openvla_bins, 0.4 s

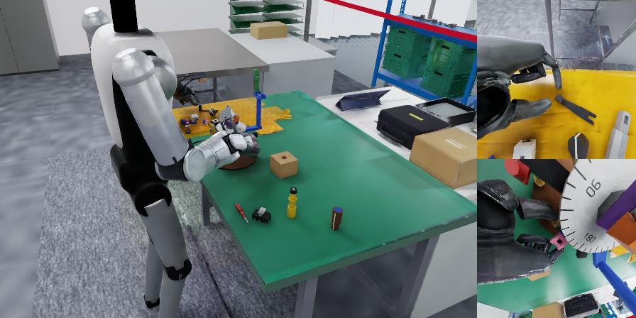R -2 -52 1453, -28 35 90, 90 -24 37, 11, tips 61 135 57, 40 126 139, 26 99 68, 2 107 72, -20 113 68. L -204 -279 1896, 63 69 35, -9 51 -85, 24, tips 49 -126 86, 6 -129 146, -8 -97 68, -29 -99 69, -49 -97 67. Camera 768, 0 -86 -51

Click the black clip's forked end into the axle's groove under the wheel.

128 128 128 128 128 128 0 128 128 128 128 128 128 128 128 128 128 128 128 128 128 128 134 136 132 128 128 128 60 128 128 128 128 128 128 128 128 128 128 128 128 128 128 128
